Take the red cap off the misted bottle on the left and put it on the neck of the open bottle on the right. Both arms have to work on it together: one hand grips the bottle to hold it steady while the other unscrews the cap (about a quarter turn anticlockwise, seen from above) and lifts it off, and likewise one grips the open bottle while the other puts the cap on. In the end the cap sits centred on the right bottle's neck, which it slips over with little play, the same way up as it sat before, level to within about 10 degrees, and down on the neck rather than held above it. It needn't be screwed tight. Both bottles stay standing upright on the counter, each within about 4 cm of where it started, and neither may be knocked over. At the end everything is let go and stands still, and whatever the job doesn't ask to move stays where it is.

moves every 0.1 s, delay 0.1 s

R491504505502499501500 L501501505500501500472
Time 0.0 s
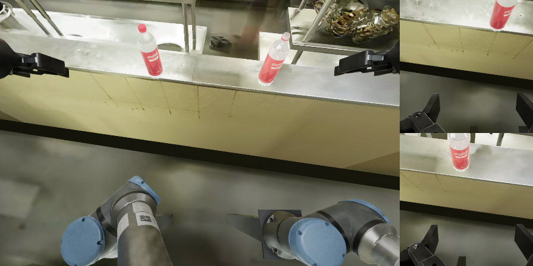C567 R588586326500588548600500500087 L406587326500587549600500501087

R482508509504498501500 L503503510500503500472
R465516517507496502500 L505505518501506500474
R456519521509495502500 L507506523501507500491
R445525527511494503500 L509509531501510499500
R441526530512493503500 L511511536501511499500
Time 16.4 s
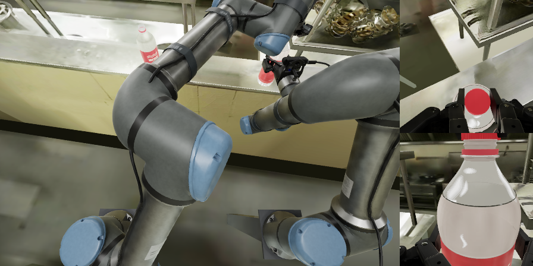C567 R579646408496514599600500504077 L580619405537580547579500439031

L501504498499534501490
L501504498499534501490
L501504498500534500490
L500504498500535500490
L500505498500535500490
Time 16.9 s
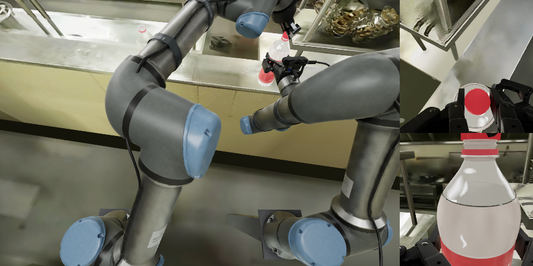C567 R579646408496514599600500504077 L580619404556580522536500407031

L500505498499528501490
L501504499499522501490
L500503500499511501490
L501502500500505500490
hold
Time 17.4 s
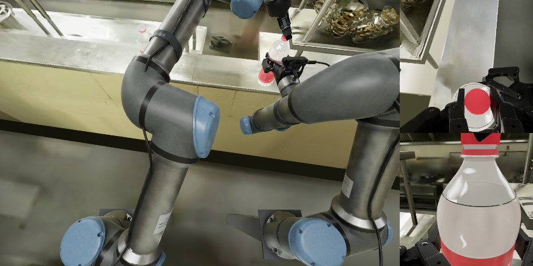C567 R579646408496514599600500504077 L580620404559581500501500400031

hold
hold
hold
L500500500500500500515
L500499500500500500515
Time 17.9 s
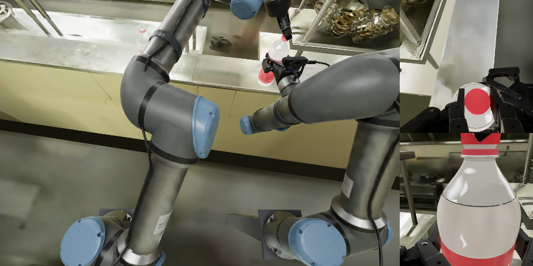C567 R579646408496514599600500504077 L580620404559581501501500400031

L500499500500496500515
L500499500500491500508
L500499500500483500500
L501498500500479500500
L500498500500476500500
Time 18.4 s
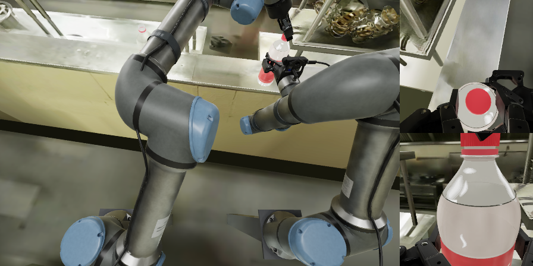C567 R579646408496513599600500504077 L580620404559581508514500401046

L500498501500476500500
L500498500500480500500
L501499500500485500500
L501499499500493500500
hold
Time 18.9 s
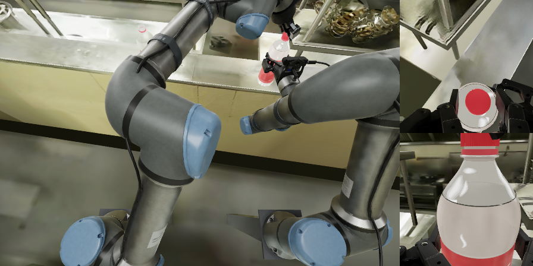C567 R579646408496513599600500504077 L580620404553581526544500410046

hold
hold
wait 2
R500501501499500500514 L500498500500500500514
R500501500499500500510 L500498500500500500514
R500500500499500500510 L500495500500500500513
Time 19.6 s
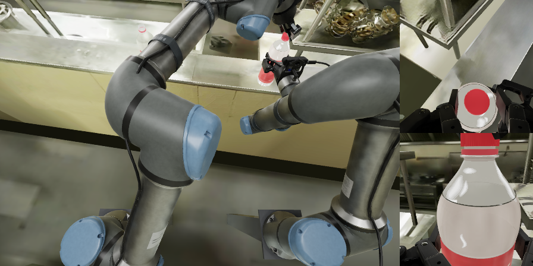C567 R579646408496514599600500504079 L580620404553581526545500411053

R500499499500500500507 L500494500
R501497494 L498483499
R501497489 L496475498
R502495474 L490465496
R502493463 L486463495
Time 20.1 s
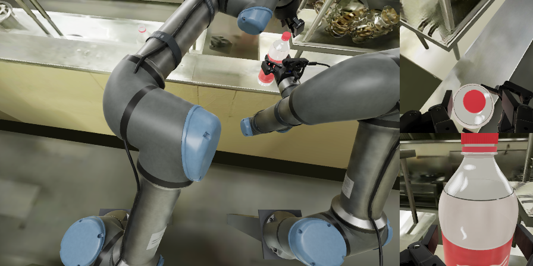C567 R579646405496514599600500505087 L580614403553581526545500410060

R502491451 L482466493
R502490448 L482471493
R502491455 L485482494
R502493465 L489489496
R501496483 L495496498
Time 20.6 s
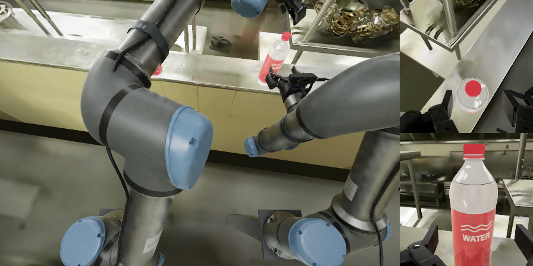C567 R580643385496514599600500505087 L573601400553581526545500411060

R501497493 L497499499
L499502500
L499502500
hold
hold
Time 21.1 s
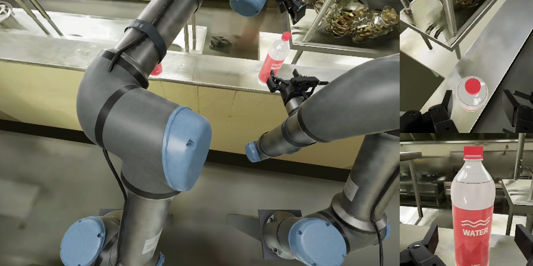C567 R580643382496514599600500505087 L572600400553581526545500411060

hold
hold
hold
hold
hold
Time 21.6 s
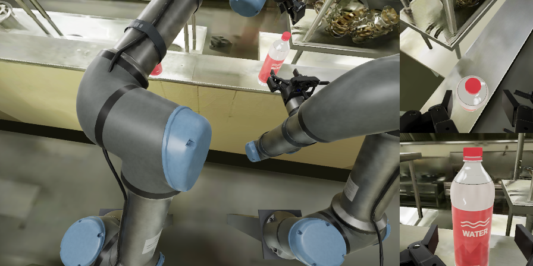C567 R580643382496514599600500504087 L572600400553581526545500411060

hold
hold
hold
hold
hold
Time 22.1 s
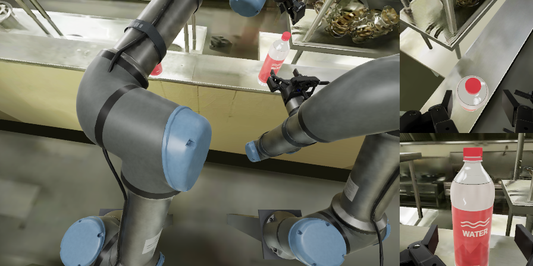C567 R580643382496514599600500504087 L572600400553581526545500411060

done
